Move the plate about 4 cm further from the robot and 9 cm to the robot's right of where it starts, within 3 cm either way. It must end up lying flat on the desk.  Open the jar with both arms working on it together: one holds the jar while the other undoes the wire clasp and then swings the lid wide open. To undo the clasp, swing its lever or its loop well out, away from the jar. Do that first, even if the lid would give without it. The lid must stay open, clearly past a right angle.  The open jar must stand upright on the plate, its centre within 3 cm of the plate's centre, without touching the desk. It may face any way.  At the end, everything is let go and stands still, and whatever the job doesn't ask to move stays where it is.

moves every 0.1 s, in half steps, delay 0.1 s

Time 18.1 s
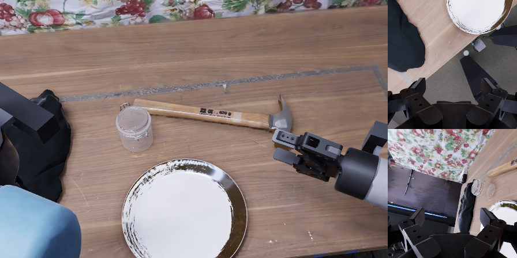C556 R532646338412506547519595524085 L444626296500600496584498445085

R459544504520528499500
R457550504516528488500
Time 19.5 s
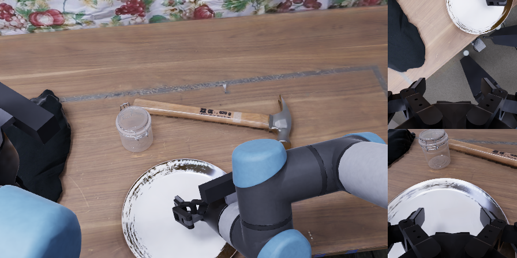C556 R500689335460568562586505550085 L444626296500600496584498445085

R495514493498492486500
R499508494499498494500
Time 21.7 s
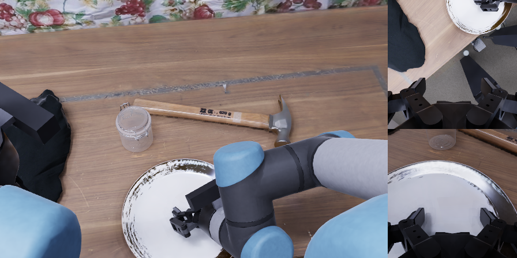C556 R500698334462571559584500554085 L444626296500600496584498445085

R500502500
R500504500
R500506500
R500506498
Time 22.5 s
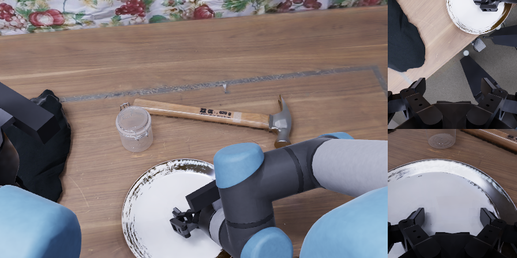C556 R500699334462571559584500554085 L444626296500600496584498445085

R500506498
R500500500
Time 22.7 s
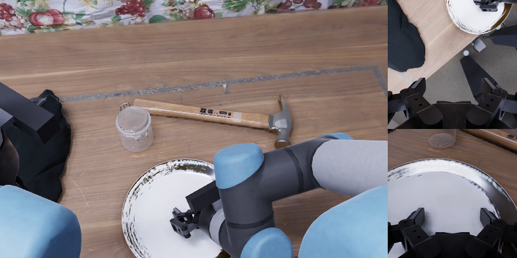C556 R500699335462571559584500554085 L444626296500600496584498445085

hold
R500498500
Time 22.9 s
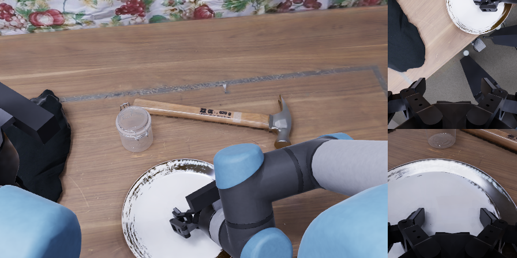C556 R500699335462571559584500554085 L444626296500600496584498445085

hold
hold
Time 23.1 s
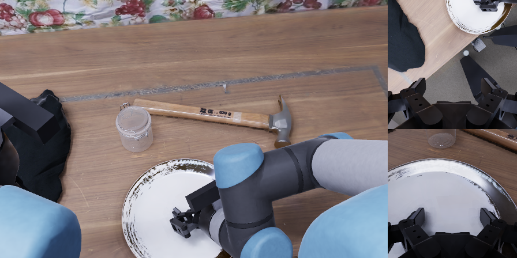C556 R500699335462571559584500554085 L444626296500600496584498445085

R500496500
hold
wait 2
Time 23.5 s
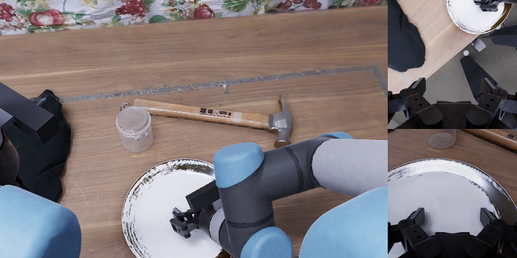C556 R500699334462571559584500554085 L444626296500600496584498445085

hold
R505498505
R511498510
R522498517
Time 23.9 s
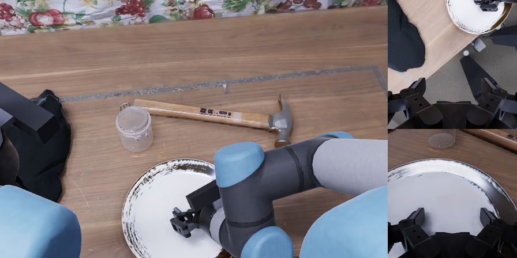C556 R500699335462571559584500554085 L444626296500600496584498445085

R531500523
R542500533
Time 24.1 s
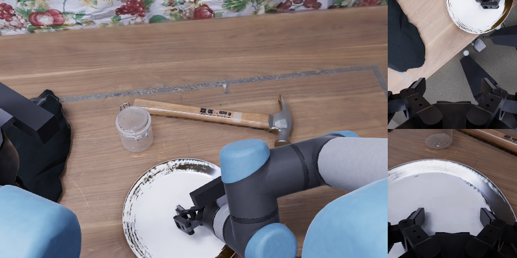C556 R502699337462571559584500554085 L444626296500600496584498445085

R547500535
R551500538
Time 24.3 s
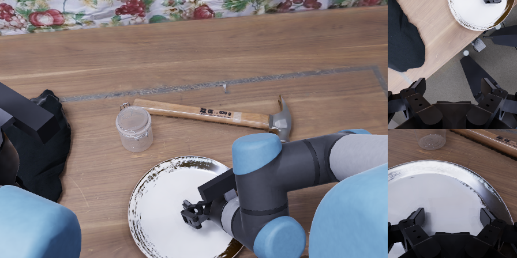C556 R506698340462571559584500554085 L444626296500600496584498445085

R551502538
R551502538
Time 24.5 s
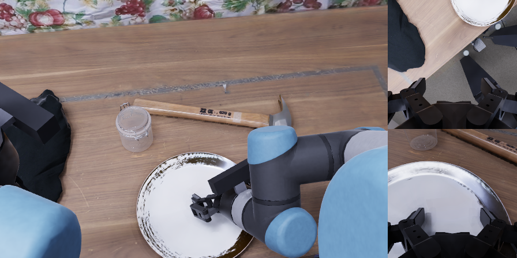C556 R512698344462571559584500554085 L444626296500600496584498445085

R551502538
R548502533
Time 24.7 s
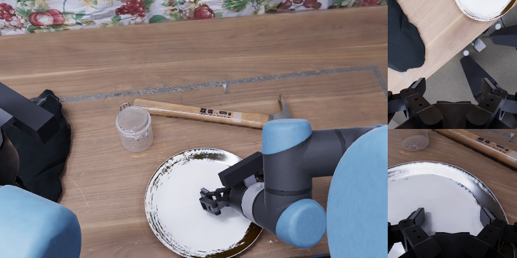C556 R517698347462571559584500554085 L444626296500600496584498445085

R542502531
R529504521
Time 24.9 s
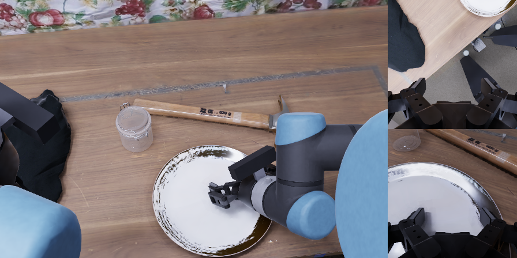C556 R520698350462571559584500554085 L444626296500600496584498445085

R520504515
R509504507
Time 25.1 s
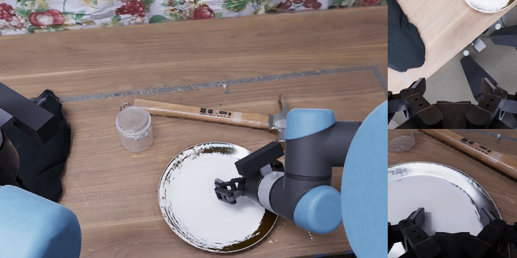C556 R523698352462571559584500554085 L444626296500600496584498445085

R504502503
hold
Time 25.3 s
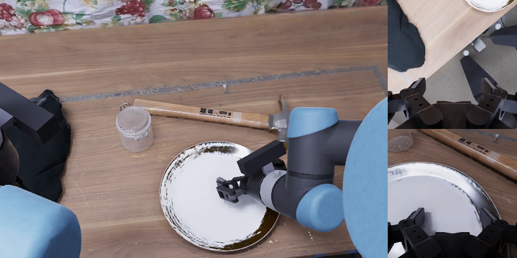C556 R523698352462571559584500554085 L444626296500600496584498445085

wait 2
R496494501 L502506514498494500495
R491486505502500500500 L506510529494490501495
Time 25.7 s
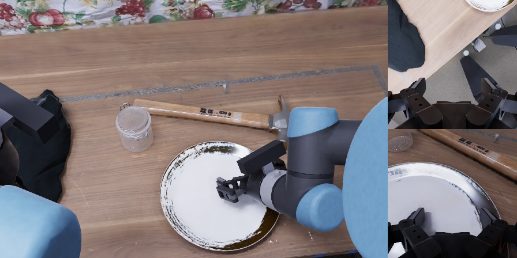C556 R523698352462571559584500554085 L444626296500600496584498446085

R474476512503494505500 L513522565488476500491
R461470516507488507500 L517530589484468502495
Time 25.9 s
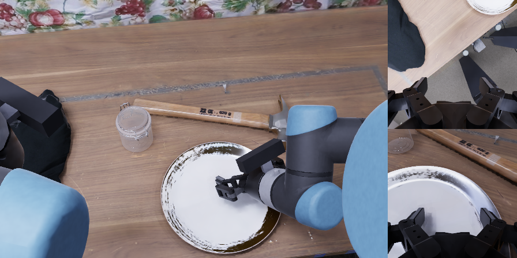C556 R522696353461570560584500554085 L445628300499600493587497451080

R437468527512474514500 L522542623478456501491
R425470531515466518500 L524546637475450502495
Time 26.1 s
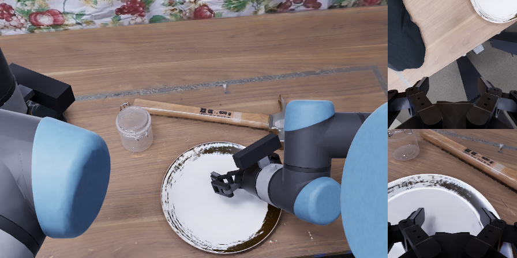C556 R517693355455567559581501559085 L447631310500599486593494463075

R407476539520456525500 L527548648473446502491
R403480538522452528500 L527548646473446502495
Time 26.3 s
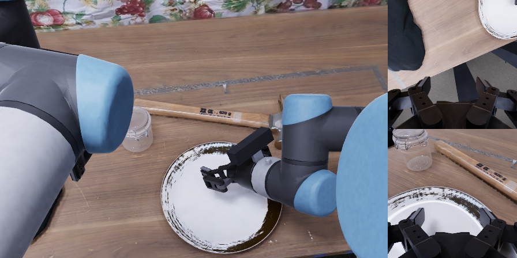C556 R509691359443560556572503570085 L449636324503597478598493480070

R399486540524450528500 L527548646474448500491
R401486540522450528500 L527550646474448500500
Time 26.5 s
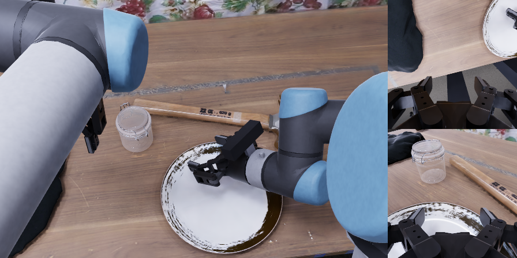C556 R502690361432552552563504578085 L451639334505596472599492493066

R412488535520454525500 L527550644473448502492
R423490531517458523500 L527552646473446502500
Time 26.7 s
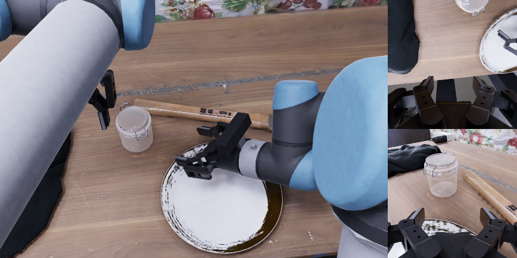C556 R491688366418540541546502589085 L454645350512592463599493514061

R444494520514472516500 L523552641475450502495
R459496514508480511500 L520554638476452500500
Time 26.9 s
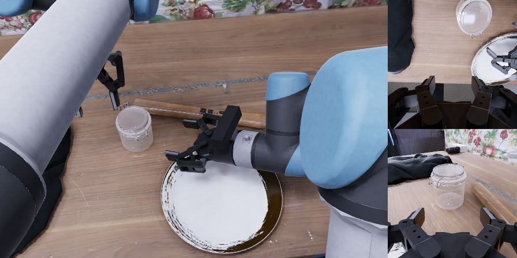C556 R485687368412533534536500593085 L456650363518589458595496531057

R481498505503492505500 L510560623482464501500
R491500503 L502566611486472500500
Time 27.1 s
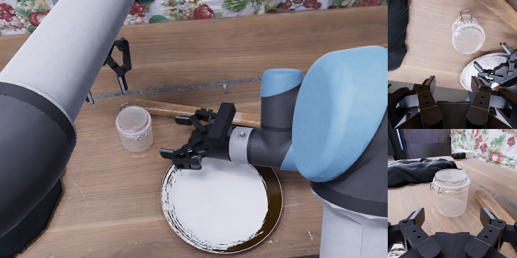C556 R483686369410531531533500595085 L458655375523586455590498543056

R498502498 L490574594494486501500
L483578584496494499500
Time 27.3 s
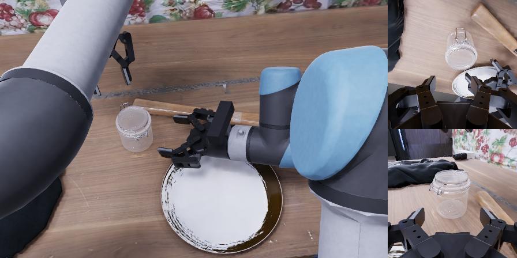C556 R483687369410531531533500594085 L458660382525585454588500547056

L479574570
L479566562
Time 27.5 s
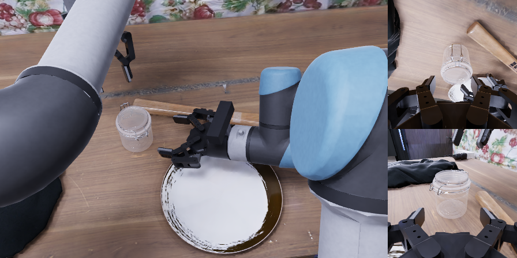C556 R483687369410531531533500594085 L456667389526585453587500548056

L483548544
L487534530
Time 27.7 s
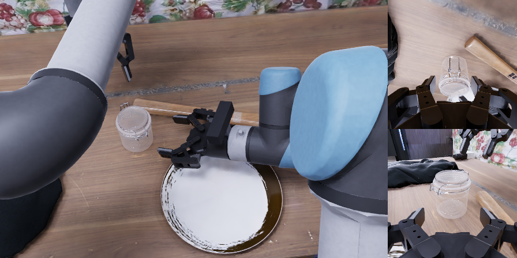C556 R483687369410531531533500594085 L454672394526584453587500548056

L494516515
L497508508
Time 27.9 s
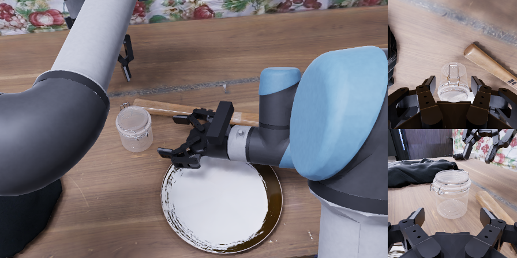C556 R483687369410531531533500594085 L454675396526584453587500548056

hold
hold
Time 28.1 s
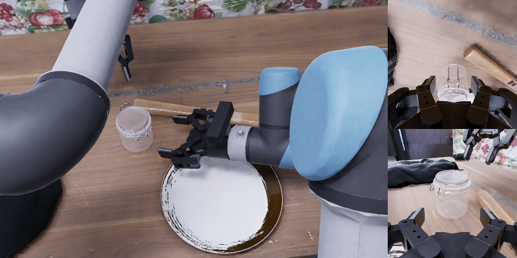C556 R483687369410531531533500595085 L453676397526584453587500548056

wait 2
R493502503 L500506500502500500495
R487504506 L500508498502500500495
R470512512500498500500 L503518490500498500491
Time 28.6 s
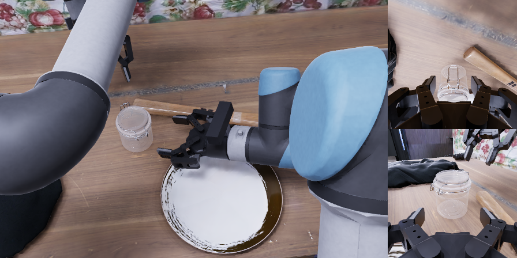C556 R482687369410531531533500595085 L453676397526585453587500548053

R459518516 L508522487500498500495
R448522521500496500500 L511530481502498500492
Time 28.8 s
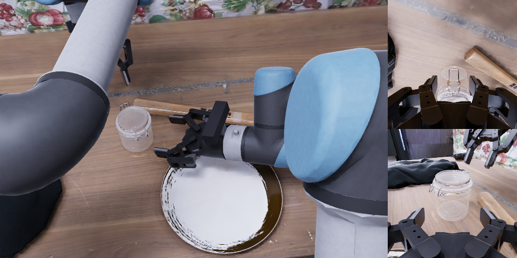C556 R480688370410531530532500595085 L454679396526585453587500549048

R444524522 L513532482
R444522520 L513530482502498500500
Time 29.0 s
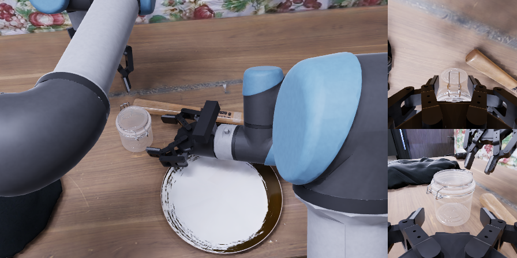C556 R475690372410531529531500595085 L454682394526585454587500549044

R449520519 L513526484
R459516516 L510516487
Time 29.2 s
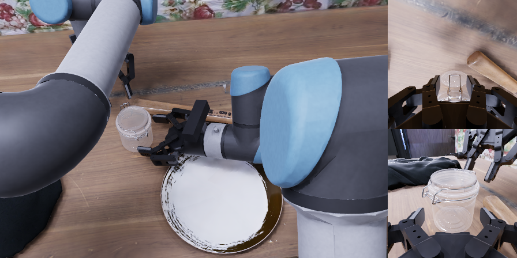C556 R470692373409531529531500595085 L455686392526585454587500550042

R467514515 L509508493
R480508509 L507498497
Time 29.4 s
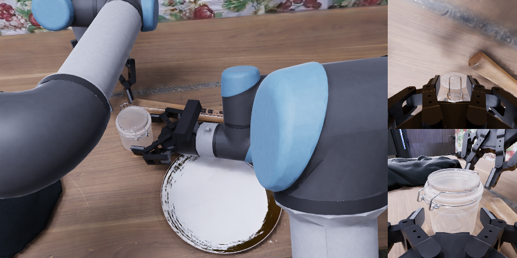C556 R465694375409531529531500595085 L455688391526585454587500550042

R489504508 L506494499
R495502505 L504492501
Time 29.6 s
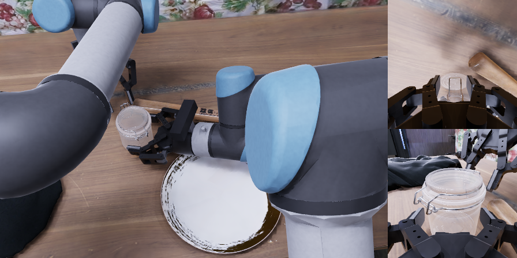C556 R464694375409531529531500595085 L456688391526585454587500550042

R497502506 L506492501
R499502504500500500465 L506492501
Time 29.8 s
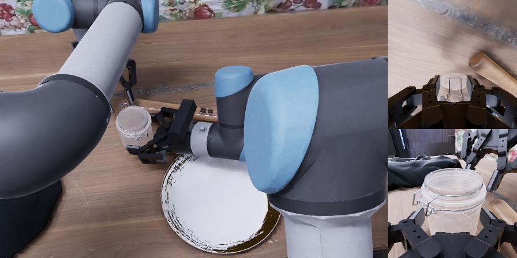C556 R464694375409531529531500595085 L456688391526585454587500550042

R499502504500500500465 L504496501
R500500502500500500465
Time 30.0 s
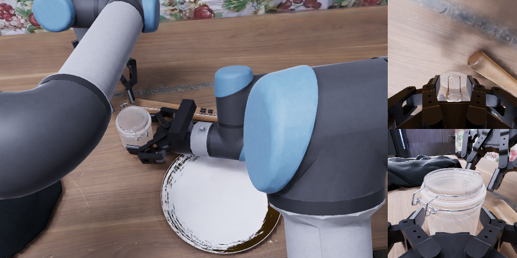C556 R464694375409531529530500595073 L456688391526585454587500550042

R500500502500500500477
R500500502500500500477
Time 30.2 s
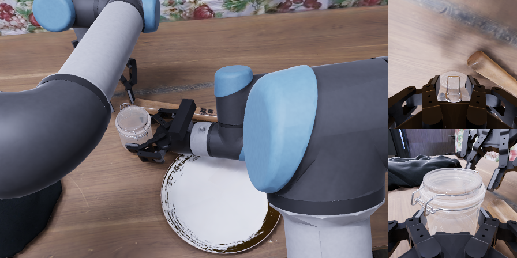C556 R464694376409531529530500595073 L456688391526585454587500550042

R500500500500500500477
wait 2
R500502500 L500502498
L503508496
L505516493
L508524489
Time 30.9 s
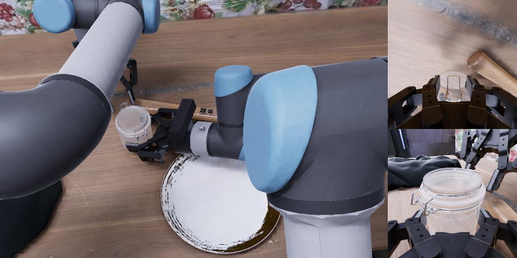C556 R464694376409531529530500595073 L457688391526585455587500550042

L508526485500498500500
L509528483
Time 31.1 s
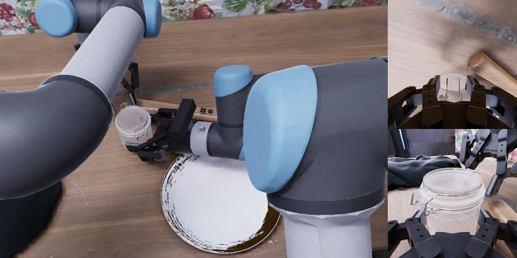C556 R464694376409531529530500595073 L457690390526585455587500550042

L506520487
L506516489
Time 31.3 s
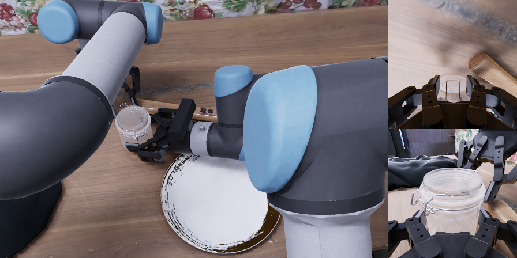C556 R464694376409531529530500595073 L458693388527585455586500551042

L503508494498500500482
L501504496498500500482
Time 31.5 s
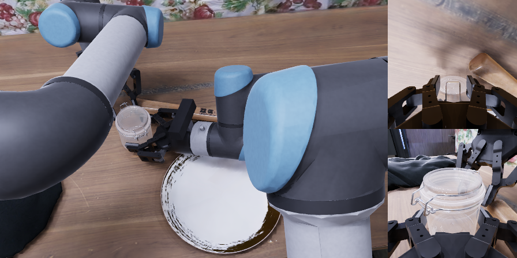C556 R464694376409531529530500595073 L458694388527585455586500551041

L500502498498500500483
L498504498
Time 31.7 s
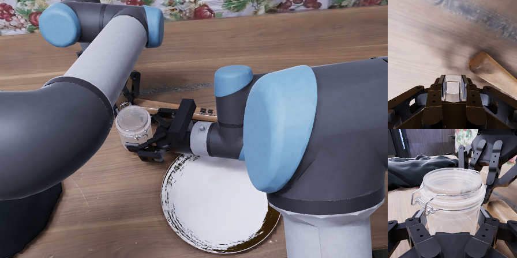C556 R464694376409531529530500595073 L459693388527585455586500551025

L500504498
L500504498
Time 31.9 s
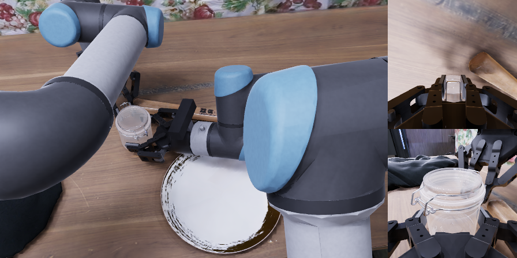C556 R464694376409531529531500595073 L458693388527585455586500551024

L500506498
L500504498
L500504498
L500504498
L500504498
L500504498
L500504498
L500504498
L500504498
L500504498
L500504498
L500504498
L500504498
L498504500502500502500
L498504502504500503500
L493502509511500508500
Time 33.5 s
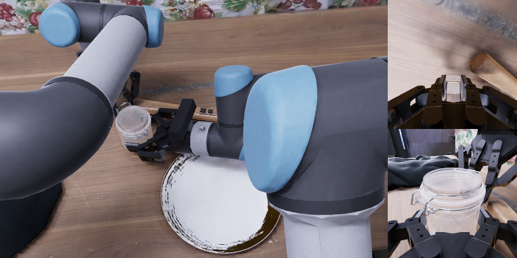C556 R464694376409531529531500595073 L458693388527585455586500551024

L490498515515500510500
L487492520522500513500
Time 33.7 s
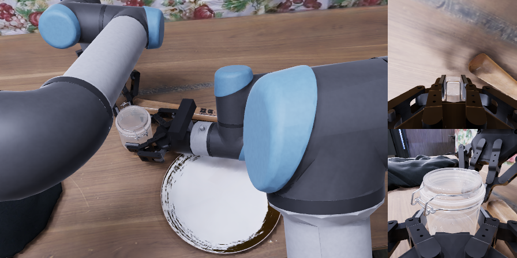C556 R464694376409531529531500595073 L458693389525587458586500551024

L485488522524500514500
L485480522526500516500
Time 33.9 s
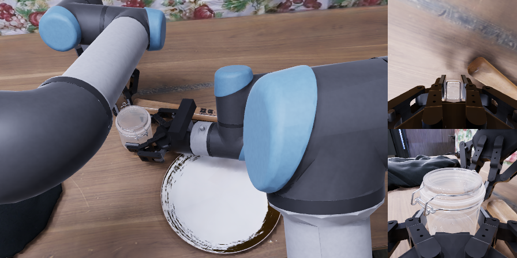C556 R464694376409531529531500595073 L457692391521591464586500551024

L487476520526500516500
L489472517526500516500
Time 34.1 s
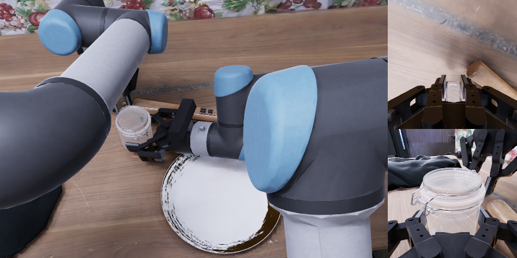C556 R464694376409531529531500595073 L455690393515595474586500551024

L490468513526500516500
L493464507526500516500
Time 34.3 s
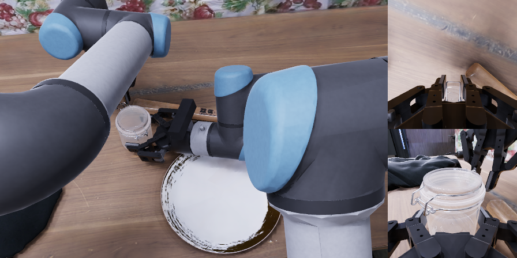C556 R464694376409531529530500595073 L455688394511598482586500551024

L495462503526500516500
L498466498524500514500
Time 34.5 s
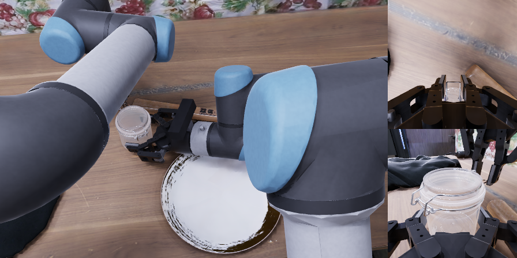C556 R464694376409531529530500595073 L454685395506599490586500551024

L501470496522500513500
L503478494515500510500
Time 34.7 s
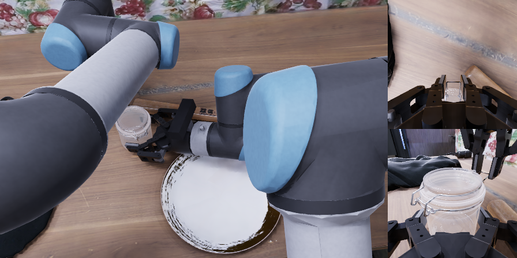C556 R464694376409531529530500595073 L454683395503600496586500551024

L503486494509500507500
L503494496
